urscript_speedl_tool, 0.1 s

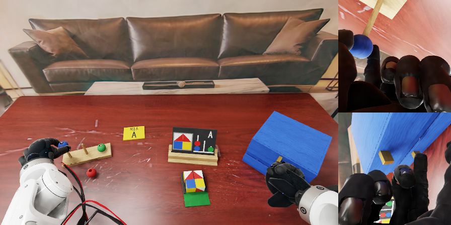R 350 515 240, 68 71 18, 38 -13 -92, 25, tips -53 -138 167, -25 -167 161, -30 -151 102, -14 -149 95, -3 -130 70. L -373 533 397, 29 57 77, -94 0 35, 27, tips -25 136 201, -10 164 190, -1 133 118, 2 131 100, 14 126 83. Camera 616, 0 68 73, 100 0 0

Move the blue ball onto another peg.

speedl(in_tool([0.000, 0.000, 0.000, 0.00, 0.00, 0.00]), a=5) # right
rq_move(180) # right
set_thumb([0.000, 0.000, 0.000]) # right
set_index([0.000, 0.000, 0.000]) # right
set_middle([0.000, 0.000, 0.000]) # right
set_ring([0.000, 0.000, 0.000]) # right
set_little([0.000, 0.000, 0.000]) # right
speedl(in_tool([0.024, -0.003, 0.011, 0.00, 0.00, 0.00]), a=5) # left
rq_move(227) # left
set_thumb([0.000, 0.000, 0.000]) # left
set_index([0.000, 0.000, 0.000]) # left
set_middle([0.000, 0.000, 0.000]) # left
set_ring([0.000, 0.000, 0.000]) # left
set_little([0.000, 0.000, 0.000]) # left
